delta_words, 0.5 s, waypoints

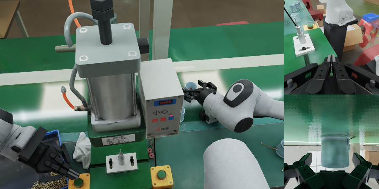R 212 804 771, -40 31 86, -91 0 -42, 85. L -207 722 325, 80 53 -26, -31 0 -95, 1. Camera 844, 0 75 67, 100 0 0

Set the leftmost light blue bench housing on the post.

R right 12 up 58 near 36 tipaway 0 close 1 L right 0 close 1
